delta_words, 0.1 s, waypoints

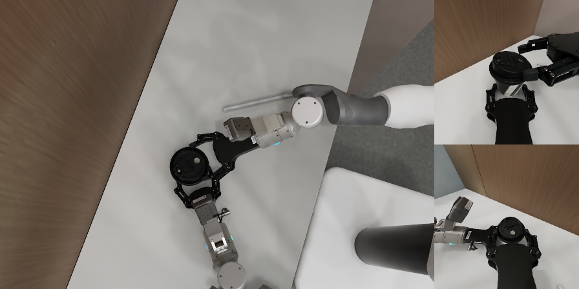R -38 948 160, -88 35 -32, -34 1 94, 72. L -56 1031 137, -35 31 89, 93 0 36, 72. Camera 1058, 0 98 20, 100 0 0

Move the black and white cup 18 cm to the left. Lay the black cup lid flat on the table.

R left 5 near 1 cw 1 tipleft 1 L left 3 down 2 away 5 ccw 1 tipleft 1
